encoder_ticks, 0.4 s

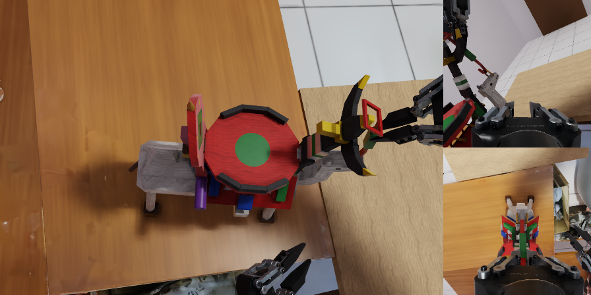R joints 57 45 -93 91 -114 26 51, 513 -80 314, 5 54 -84, -100 10 0, 12. L joints 29 -26 50 -125 -13 8 -15, 382 -3 192, 61 -73 -32, -74 -39 -55, 26. Camera 294 213 872, 34 -16 -93, -6 -99 14
2700,2563,992,3081,756,2345,2631,12,2380,1749,2612,623,1899,2138,1874,26

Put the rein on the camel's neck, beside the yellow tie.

2712,2590,988,3080,746,2380,2633,0,2380,1749,2612,623,1899,2138,1874,27
